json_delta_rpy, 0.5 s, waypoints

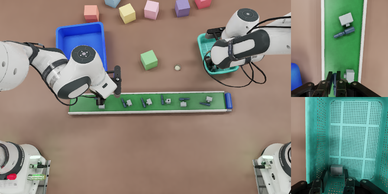R 422 -301 37, -4 7 -100, 22 -97 -8, 33. L 265 204 64, -3 2 -100, -100 -5 3, 9. Camera -86 0 1038, 34 2 -94, 0 -100 -2

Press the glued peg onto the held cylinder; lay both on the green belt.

{"right": {"position": {"x": 4.8, "y": 1.7, "z": 0.0}, "rotation": {"roll": 1.5, "pitch": -1.0, "yaw": 0.5}}, "left": {"position": {"x": 2.6, "y": 1.3, "z": 3.9}, "rotation": {"roll": -1.1, "pitch": -1.7, "yaw": -2.3}, "grip": 0.00}}
